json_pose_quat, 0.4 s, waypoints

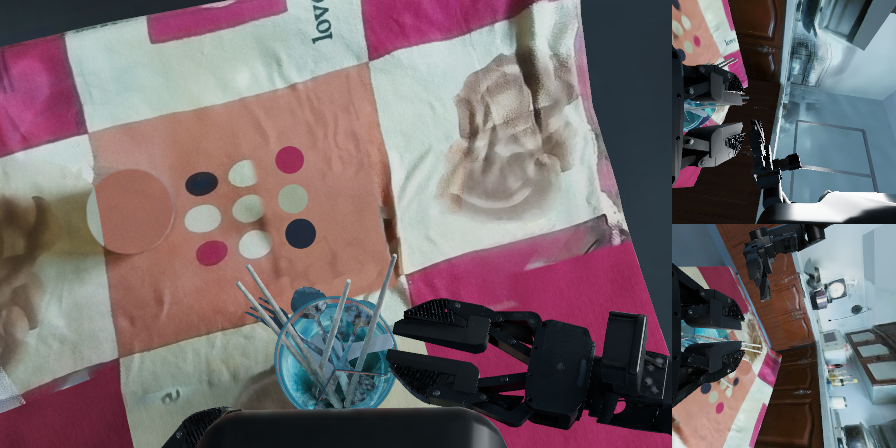R 188 -81 260, 45 87 -20, 85 -49 -21, 17. L 144 74 265, 51 -85 11, -86 -49 15, 27. Camera 151 -6 1143, 18 -5 -98, -26 -97 0
{"right": {"position": [0.188, -0.081, 0.260], "rotation": [0.383, -0.703, -0.329, -0.501], "gripper": 0.017}, "left": {"position": [0.144, 0.074, 0.265], "rotation": [0.414, 0.603, -0.284, 0.619], "gripper": 0.027}}

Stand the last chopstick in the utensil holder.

{"right": {"position": [0.149, -0.120, 0.291], "rotation": [0.359, -0.717, -0.323, -0.502], "gripper": 0.060}, "left": {"gripper": 0.029}}
